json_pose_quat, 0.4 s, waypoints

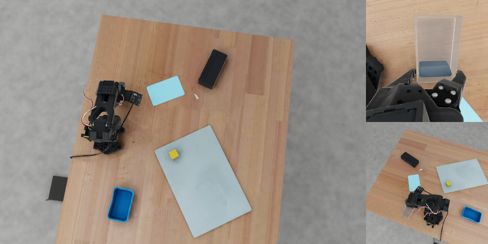R -7 126 28, 1 0 -100, 16 99 0, 57. Camera 245 -215 1292, -3 22 -97, 99 13 0
{"arm": {"position": [-0.007, 0.126, 0.028], "rotation": [0.004, 0.081, 0.997, 0.002], "gripper": 0.057}}

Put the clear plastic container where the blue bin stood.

{"arm": {"position": [-0.007, 0.133, 0.046], "gripper": 0.038}}
